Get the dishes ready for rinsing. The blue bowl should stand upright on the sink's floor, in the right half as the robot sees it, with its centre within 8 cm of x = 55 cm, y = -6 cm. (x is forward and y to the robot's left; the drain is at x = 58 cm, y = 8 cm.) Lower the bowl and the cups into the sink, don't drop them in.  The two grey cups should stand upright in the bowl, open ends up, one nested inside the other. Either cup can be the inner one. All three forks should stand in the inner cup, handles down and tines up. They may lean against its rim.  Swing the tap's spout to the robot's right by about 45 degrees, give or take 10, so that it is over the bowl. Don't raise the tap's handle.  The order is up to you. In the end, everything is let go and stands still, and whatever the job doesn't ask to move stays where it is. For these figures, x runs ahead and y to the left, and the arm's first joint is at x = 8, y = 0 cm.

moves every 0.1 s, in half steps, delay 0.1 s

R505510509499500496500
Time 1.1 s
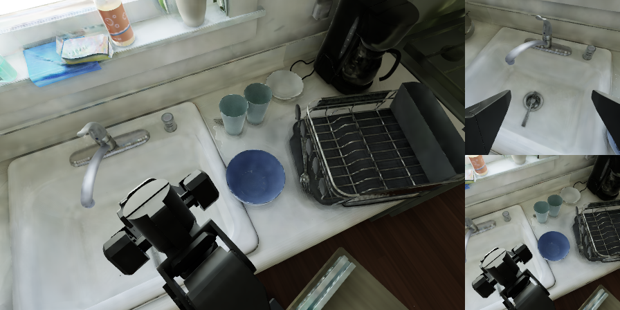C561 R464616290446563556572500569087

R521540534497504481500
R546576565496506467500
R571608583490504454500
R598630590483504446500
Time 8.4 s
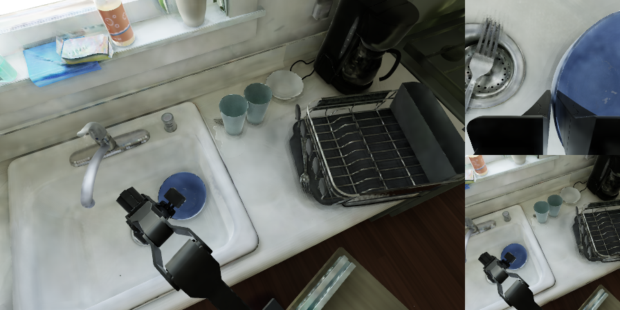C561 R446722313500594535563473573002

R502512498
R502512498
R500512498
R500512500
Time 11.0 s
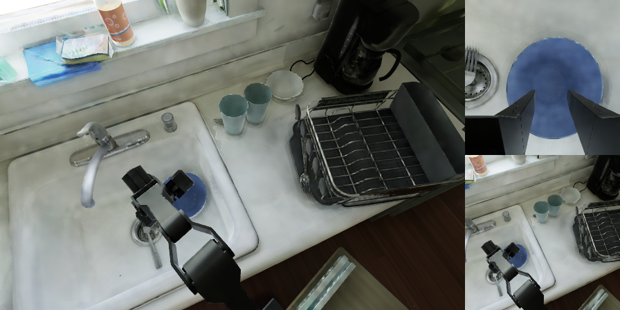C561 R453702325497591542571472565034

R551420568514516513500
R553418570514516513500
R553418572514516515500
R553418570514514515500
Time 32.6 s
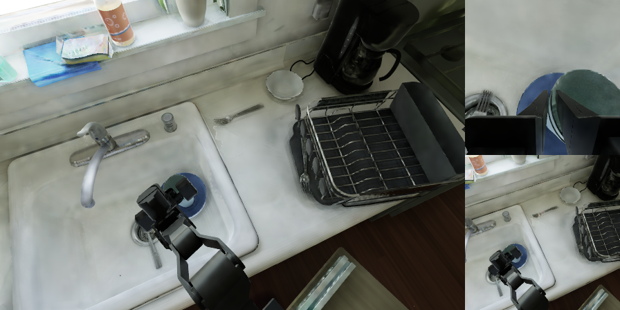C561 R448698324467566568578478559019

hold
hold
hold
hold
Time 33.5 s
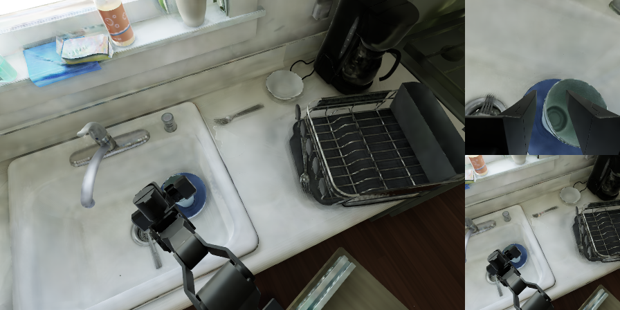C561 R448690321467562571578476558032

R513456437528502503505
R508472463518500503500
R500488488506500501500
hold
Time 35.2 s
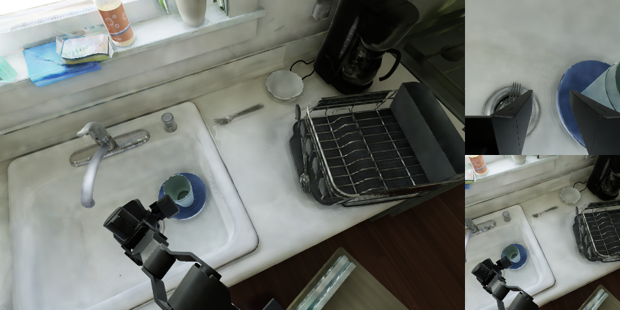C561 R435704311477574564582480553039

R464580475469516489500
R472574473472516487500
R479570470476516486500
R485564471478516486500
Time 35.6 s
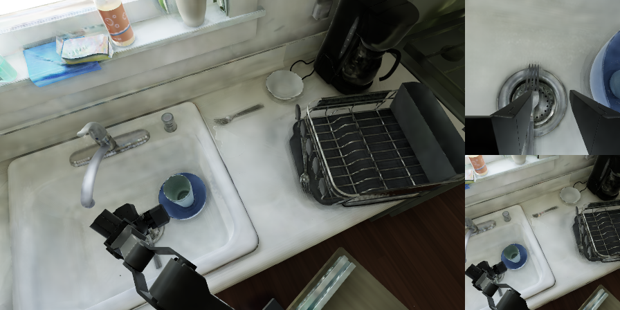C561 R428720306490586549587483547039

R491552472482516489500
R496542475486514489500
R499530482491510492500
R500518488495506495500
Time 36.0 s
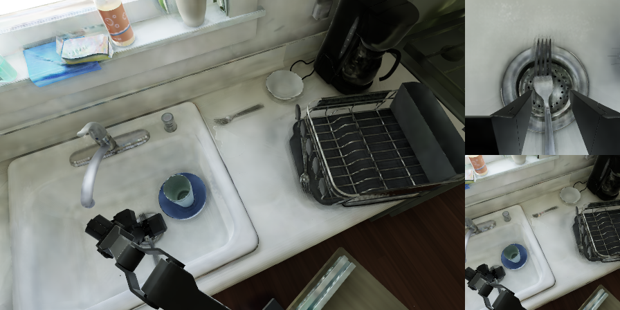C561 R427730301502592540590480540039

R499508494
hold
hold
hold
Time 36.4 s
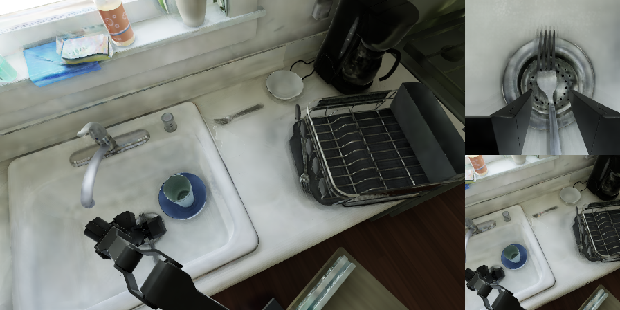C561 R427732299504592538590480539039

hold
R499510506496500499500
R496520513492500497500
R495524515491500494500
R495524515491500494500
R495524515489500496500
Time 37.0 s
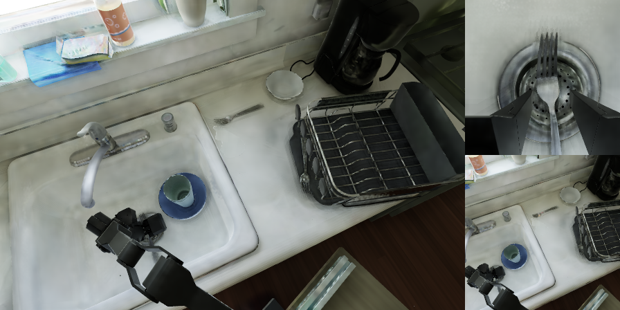C561 R426735302507594534590479539039

R495526515489500496500
R497524518491500494500
R498516510494500497500
R500506502498500500495
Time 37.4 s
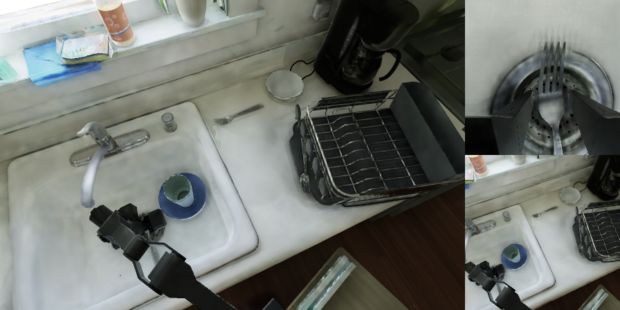C561 R426740305510596527589479540039

R500502500498500500495
R500500500500500500492
R502500502500500500492
R502502498500500498492
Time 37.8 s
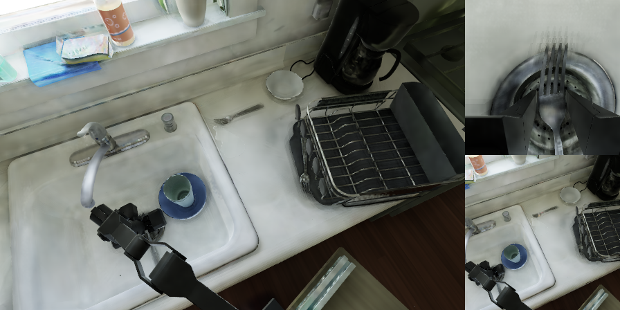C561 R425741305510596526589480540029

R500500500500500500492
R500500500500500500495
R500502500500500500492
R500500500500500500495
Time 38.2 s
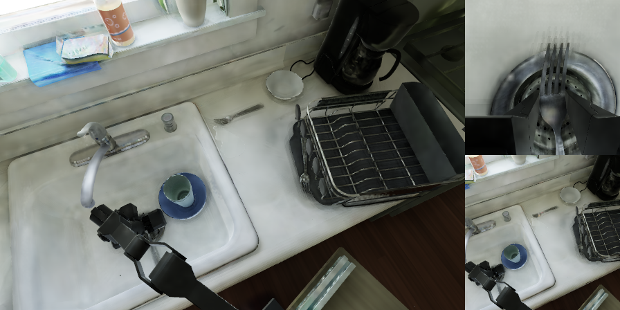C561 R425741305510596527589480540025

R500498502500500500495
R500468500500500500506
R500436500
R516424501513498508500
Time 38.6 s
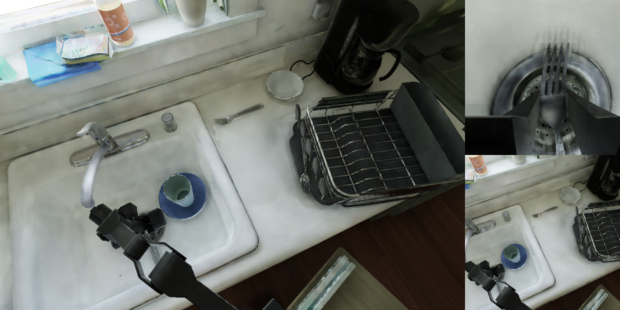C561 R426737305510596526589479540024

R534430504526496515500
R544436502531494518500
R540432503531494520500
R539422511531494520500
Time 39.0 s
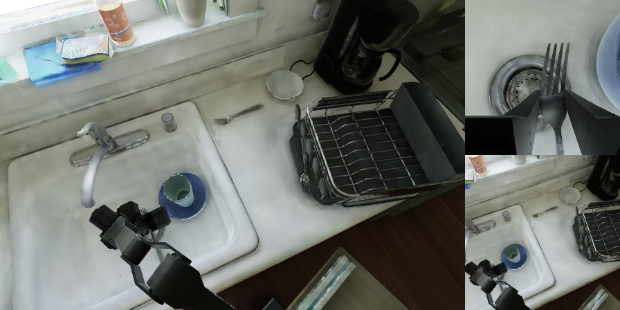C561 R432723306500591542590482540024

R540418517531496520500
R536406527531496520500
R533400532531496520500
R530398538529494517500
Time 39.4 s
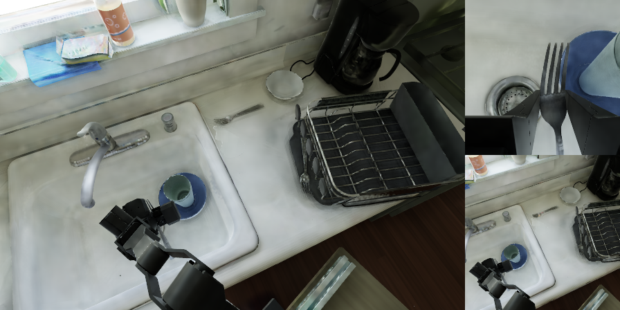C561 R439705310486579560591486539024

R527398541526496517500
R526398549526498517500
R522398550526498517500
R518404558528500517500
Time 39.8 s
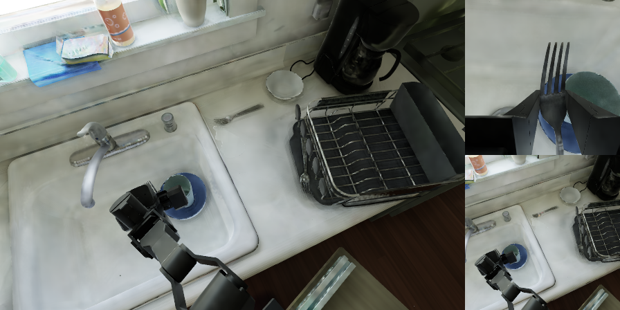C561 R444685320476564573592490539024

R517408566529500517500
R515418576529504517500
R514424584529508519500
R509428589531508520500
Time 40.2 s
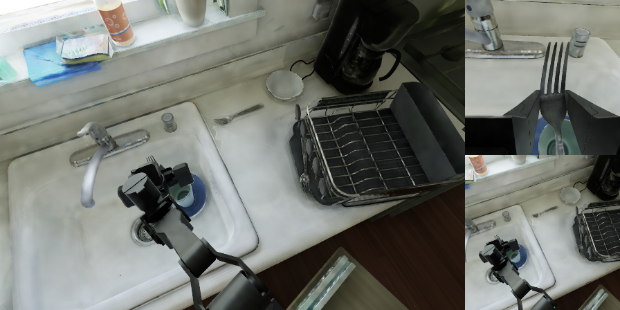C561 R447668335470545584593494536024

R509430591531508520500
R503460555518506511500
R501486518507502505500
hold
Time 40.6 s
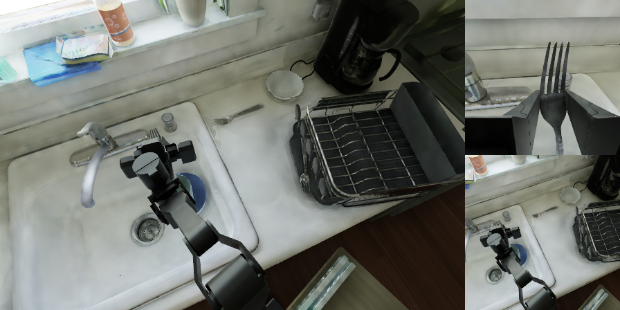C561 R448657349471527592595499530024

hold
hold
hold
hold
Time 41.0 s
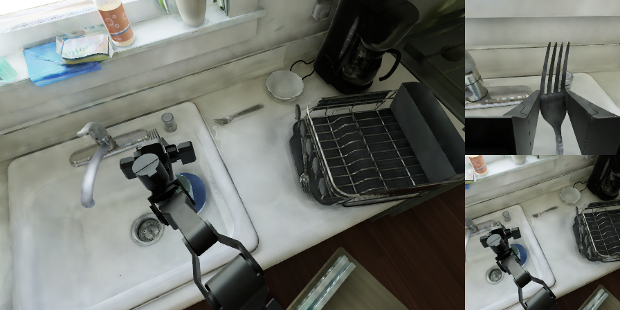C561 R448658349471527592595499531024

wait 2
R498506500
R496524501502500500500
R497548504506500501500
R498566502510500502500
R500576498512500502500
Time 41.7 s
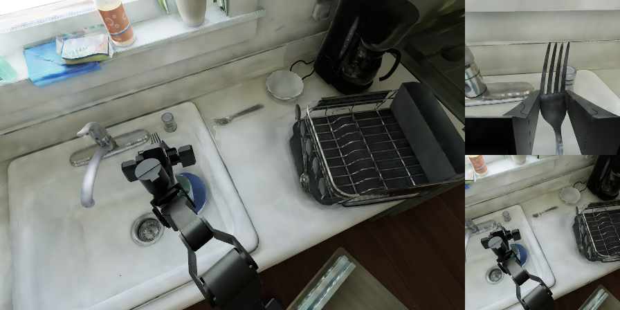C561 R447664349470524592595499531024

R505580493512500500500
R508578487510500502500
R513566486510500502500
R511552484508500501500
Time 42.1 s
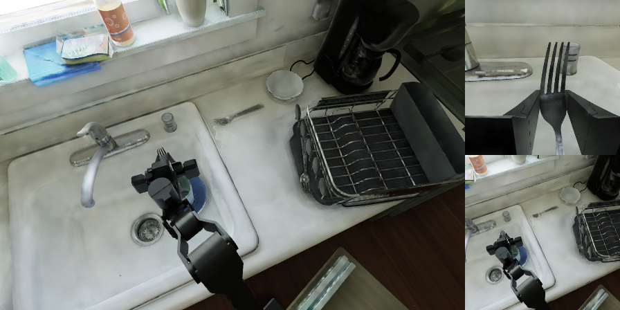C561 R448679347469517594595498531024

R510530490
R505512497
hold
hold
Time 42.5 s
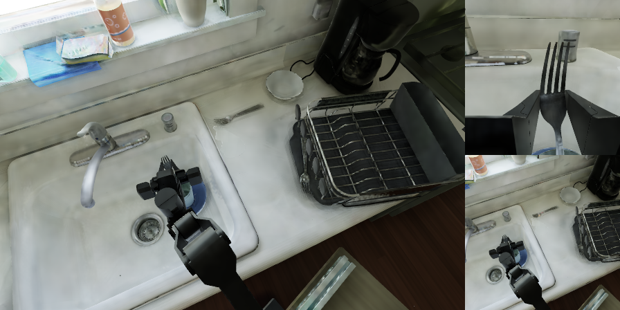C561 R449684345469514594595498531024

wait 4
R501512496502500500500
R503524496504500501500
R503528496506500503500
R501522496
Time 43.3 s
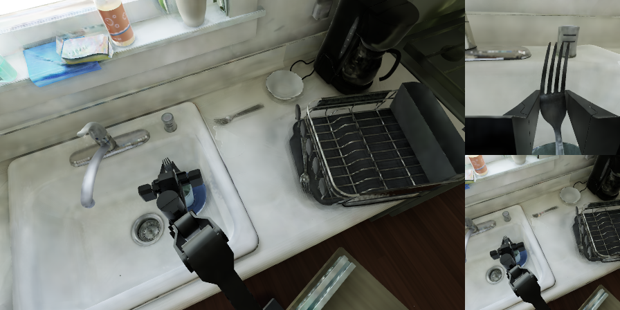C561 R450687344469512594595497531024

R500510498502500500519
R500500500500500500520
R500498502500500500512
hold
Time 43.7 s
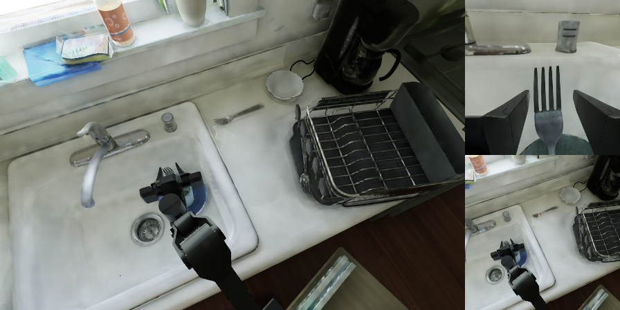C561 R450689344469511594595497531046

hold
hold
hold
R508460477
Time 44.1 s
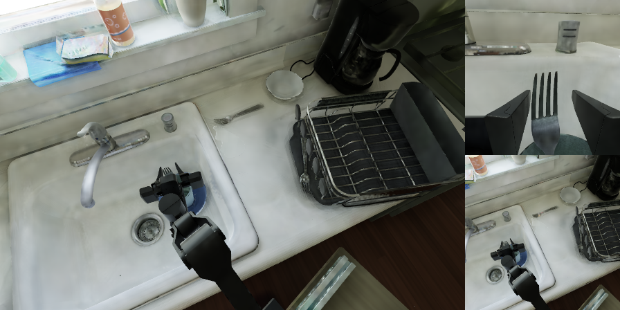C561 R450689344469511594595497531044

R514424454
R537418460494500499520
R559432476490500500520
R572438484486500500531
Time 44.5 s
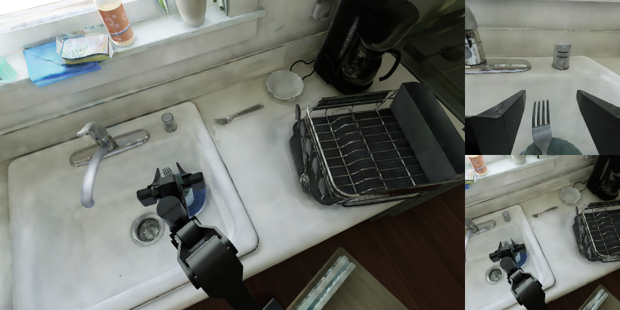C561 R455676338469513594595497531061

R568438481486500500518
R539462488492500501510
R515490494
hold
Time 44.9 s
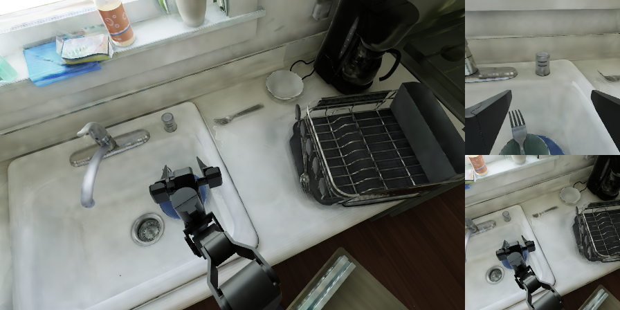C561 R465666336470520593595500531086

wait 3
R501500504
R500502514498502498500
R501504531496504499500
R502508545494508499500
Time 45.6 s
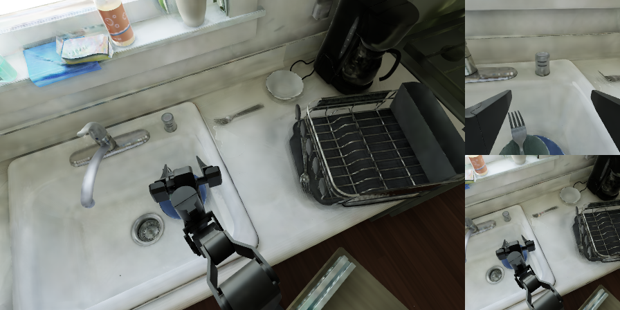C561 R465666337470521593595500530086

R504508560492510499500
R508510570490512498500
R513512579490514500500
R522512587488518500500
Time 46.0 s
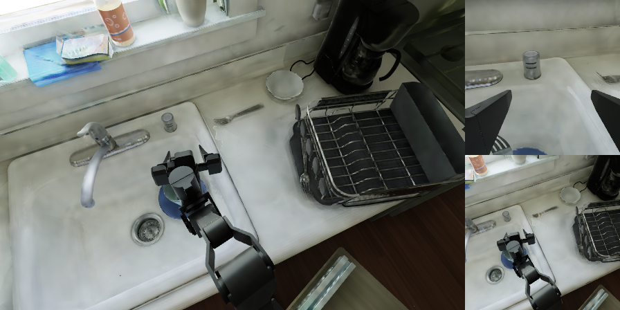C561 R466669350477527594597501523086

R527510590486518500500
R535514591486518498500
R541510590486520500500
R548510587486520500500
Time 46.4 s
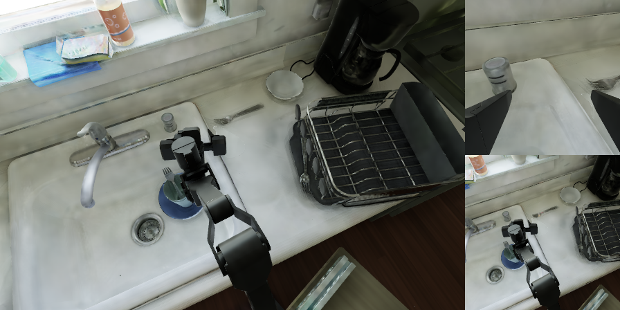C561 R472672367490536593599501510086

R554508584486522500500
R560508577486522500500
R563508568486522500500
R565506560486520500500
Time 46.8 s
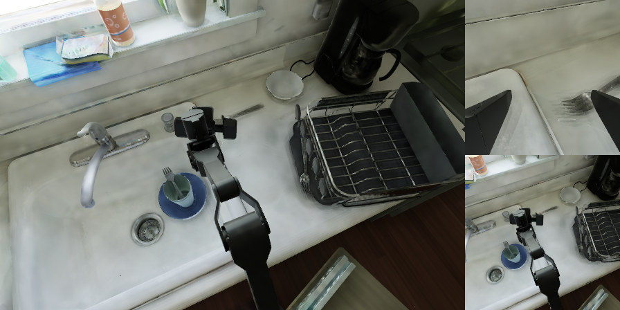C561 R483674384504545589600501495086

R566506552486518500500
R566506542488518500500
R563502535490518500500
R556504526492516501500
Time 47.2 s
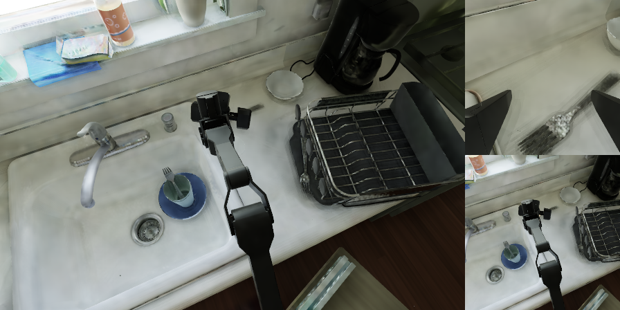C561 R497676394516553584598500482086

R548504518492512501500
R538502513494510501500
R529500509496508501500
R517500505
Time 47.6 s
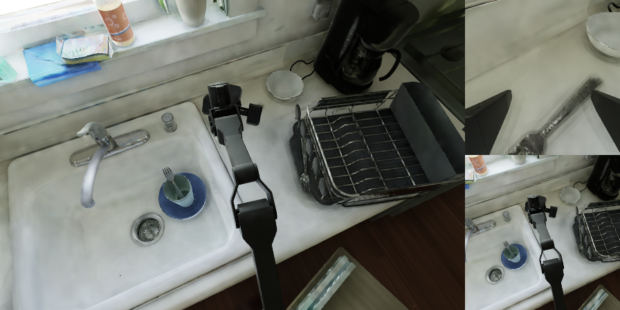C561 R506676397523557579596499473086

R508500501
hold
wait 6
R500512498498500500500
R503526496
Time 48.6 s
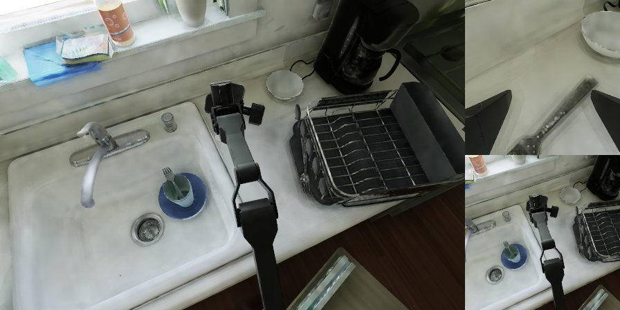C561 R508676397523557578596499472086

R505530497496502499500
R505532495
R505530495496502501500
R503530494
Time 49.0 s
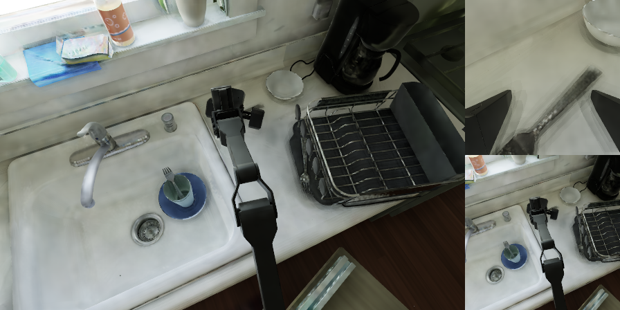C561 R508682396524559577596498472086

R501520496498502502500
R489514494498500502460
R475504494498498502460
R471506489496498499460
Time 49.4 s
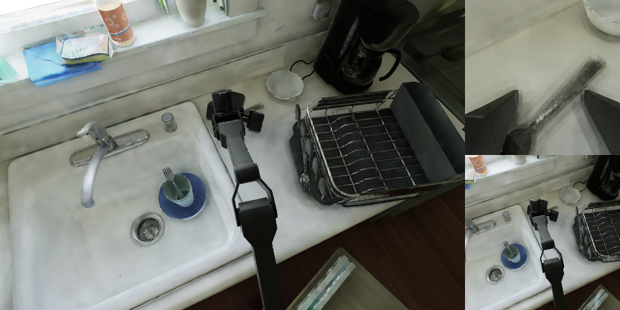C561 R508685395524560576596499471060

R469502489496496499467
R469504489496496501488
R471504489496496501495
R471504489
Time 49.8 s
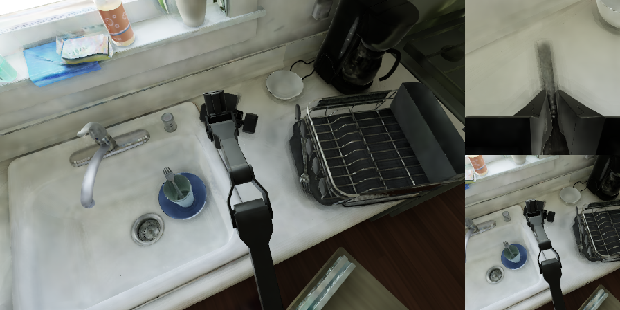C561 R502685393522562575596498473014

R475504492498496500500
R487504496498498500484
R496504497498498500484
R500502500500500500493
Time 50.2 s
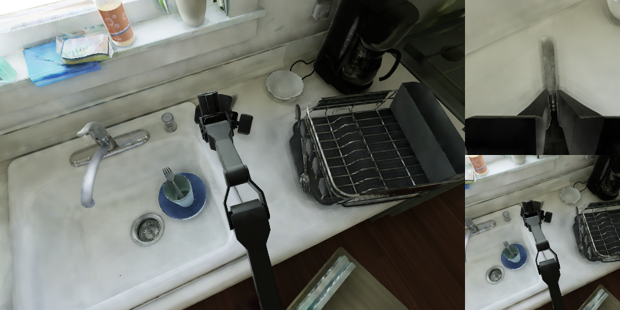C561 R498685392520563575597499475008

R500504500500500500493
R500502500500500500493
R498480498
R500452498
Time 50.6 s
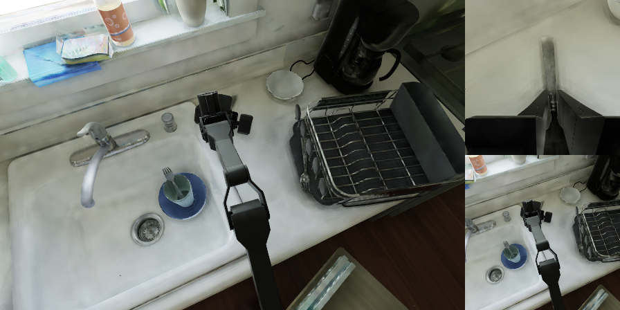C561 R498685392520563575597499475007

R488440463493490493493
R475436431490478486493
R466446413487472482493
R466442413487472482493
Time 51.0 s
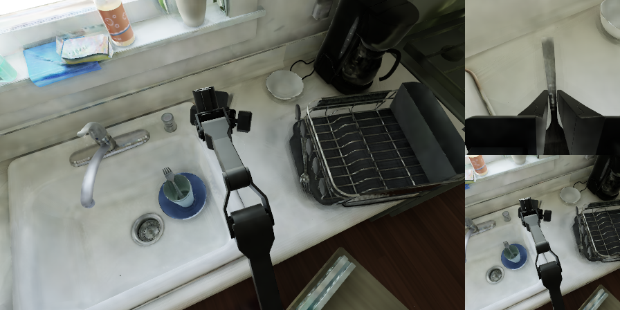C561 R495674383517566573598492484007

R468438413487474483493
R470442414485474483493
R470446414485472481493
R470442414487472482493
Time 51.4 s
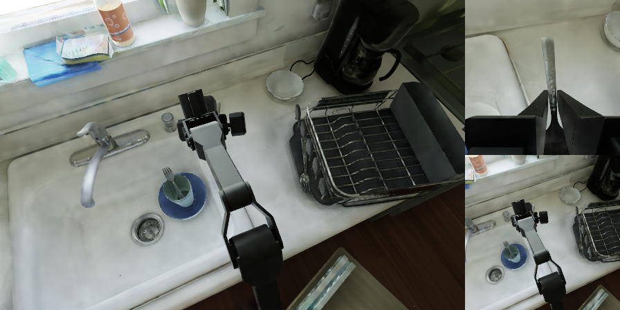C561 R489662366512572569598479504007

R473442412487474482493
R471442412487474483493
R472444414487472483493
R470442414487472483493
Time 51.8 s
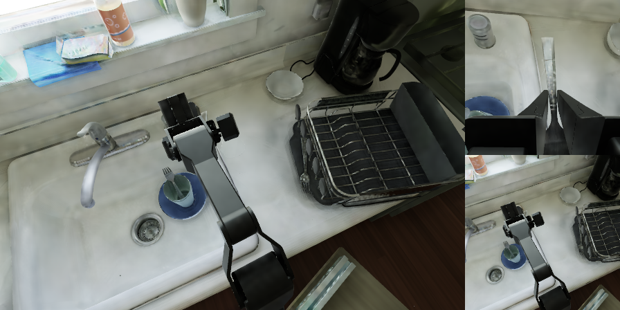C561 R483650349508577564592469525007

R473442412487474482493
R471440412487474482493
R483462448491446460493
R494486485492418440493
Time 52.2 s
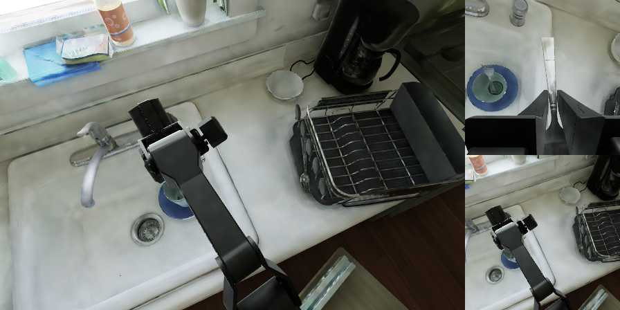C561 R478639332506582558579461547007

R502500502494404430493
R500498500494404430493
R500496500494404430493
R500496502496404430493
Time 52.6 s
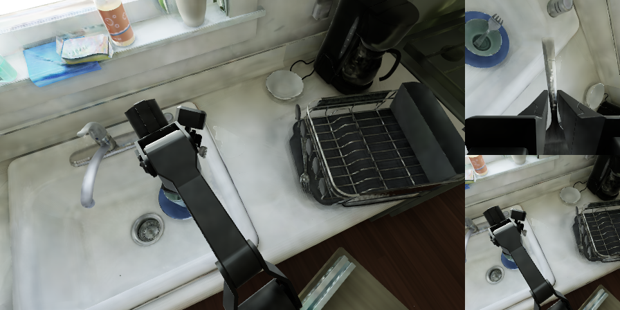C561 R478638332506582557510443581007

R500498502496404430493
R500498500496406430493
R502496500497444457493
R502498500498482486493
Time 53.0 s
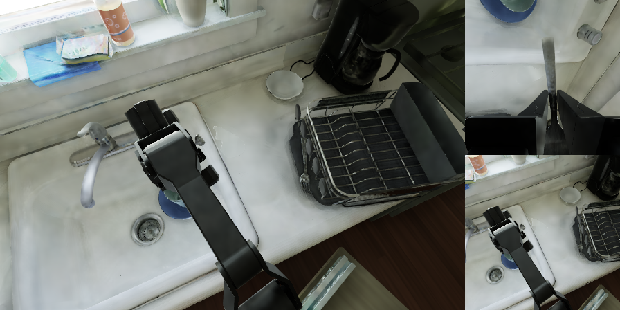C561 R478638332506582557436459565007

R502496502
hold
hold
hold
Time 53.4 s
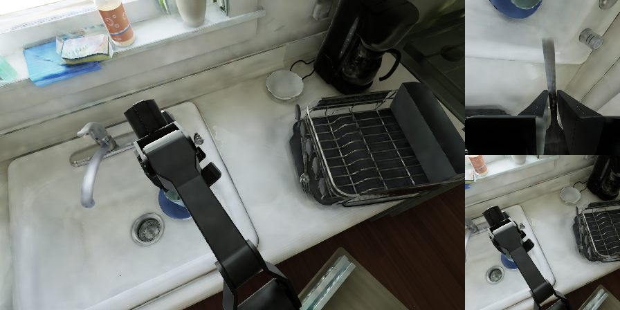C561 R478638332507582557433461564007

hold
R493512503500498500493
R476552512497490493493
R458604519494480487493
R444648519491470482493
R442672508489466480493
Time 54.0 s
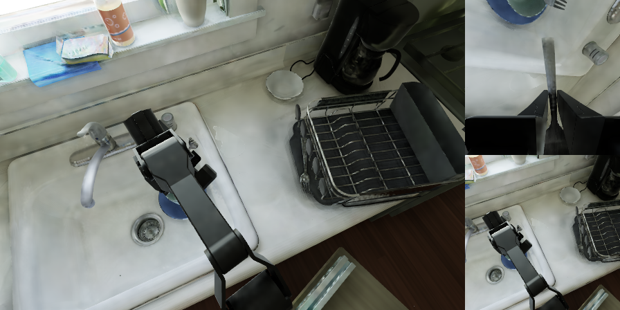C561 R472652335506583556426467558007

R450676495487466480493
R464664484489468480493
R475630479493474485493
R486580485495484491493
